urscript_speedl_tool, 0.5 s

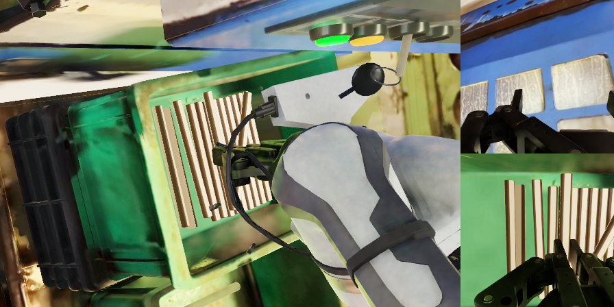R 620 675 119, -2 98 18, 95 -4 30, 11. L -155 408 97, 13 87 48, -98 3 22, 88. Camera 817, 67 73 13, 73 -68 0

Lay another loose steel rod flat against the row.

speedl(in_tool([0.000, -0.004, 0.001, 0.00, 0.00, 0.00]), a=5) # right
rq_move(255) # right
speedl(in_tool([0.000, 0.000, 0.000, 0.00, 0.00, 0.00]), a=5) # left
rq_move(0) # left
